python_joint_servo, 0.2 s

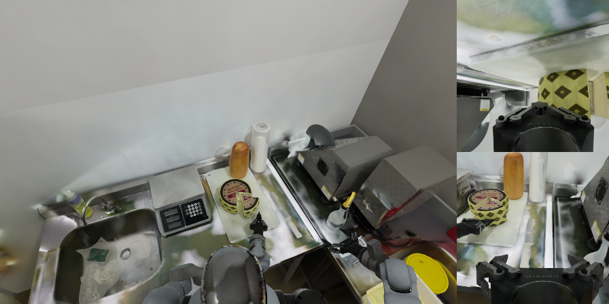R joints -142 48 111 122 54 -31 -48, 304 -456 233, 76 31 -57, 39 -92 2, 102. L joints 39 -86 47 -93 134 -11 73, 508 -172 76, 94 -18 -30, 18 98 -2, 0. Camera -118 6 1243, 69 -2 -72, -5 -100 -2
right.servo_j([-2.487, 0.829, 1.940, 2.136, 0.951, -0.542, -0.842])
right.gripper.move(0.102)
left.servo_j([0.675, -1.506, 0.825, -1.620, 2.338, -0.184, 1.282])
left.gripper.move(0.000)

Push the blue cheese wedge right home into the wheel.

left.servo_j([0.697, -1.501, 0.812, -1.602, 2.361, -0.177, 1.253])
